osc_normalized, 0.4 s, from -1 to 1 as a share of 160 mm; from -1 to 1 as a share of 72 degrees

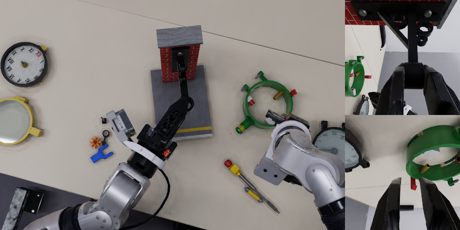R 326 -220 76, 47 -14 -87, 29 96 0, 21. L 302 -20 172, 92 -40 0, 0 0 100, 18. Camera 142 -30 848, 20 4 -98, 18 -98 0

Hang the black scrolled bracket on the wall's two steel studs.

[0.000, 0.000, 0.000, 0.000, 0.000, 0.000, 0.50, 0.012, 0.004, -0.027, 0.001, 0.013, -0.006, 1.00]
